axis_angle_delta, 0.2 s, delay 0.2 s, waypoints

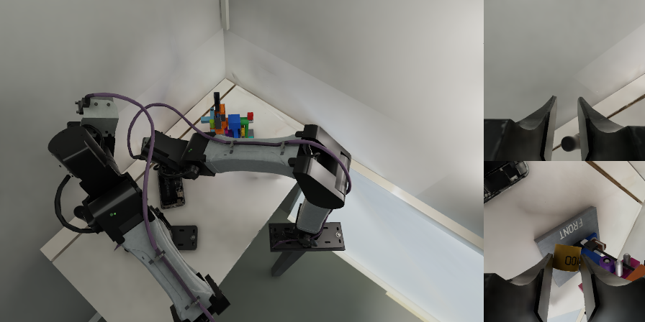R 204 104 125, 60 23 -76, 80 -22 57, 31. L 130 317 307, 79 53 -30, 34 -79 -51, 23. Camera -192 -8 837, 47 -2 -88, -2 -100 1

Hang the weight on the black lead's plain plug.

right position: 1.3 -1.2 -0.3; rotation: -0.94 -0.08 0.33 17.9; gripper: 1.5
left position: 0.0 0.0 0.1; rotation: 0.67 0.47 -0.58 0.2; gripper: 2.4
